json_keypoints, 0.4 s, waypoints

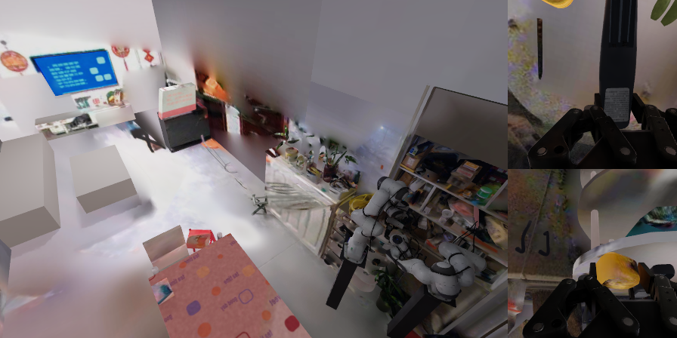R 216 21 18, 62 -15 -77, 23 97 0, 56. L 367 65 12, 1 2 -100, 18 98 3, 42. Camera -1488 495 1805, 70 38 -61, 48 -88 0
{"right": {"points": [141.4, 38.1, 110.4, 207.4, -16.1, 18.1, 224.8, 57.4, 18.3]}, "left": {"points": [366.2, 62.4, 132.2, 372.3, 95.6, 13.0, 361.4, 35.0, 11.5]}}

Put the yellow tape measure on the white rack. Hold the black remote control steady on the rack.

{"right": {"points": [154.4, 32.1, 107.6, 227.4, -4.6, 17.9, 236.4, 30.0, 18.2]}, "left": {"points": [365.6, 62.0, 126.3, 367.3, 75.7, 6.6, 363.6, 54.8, 6.0]}}
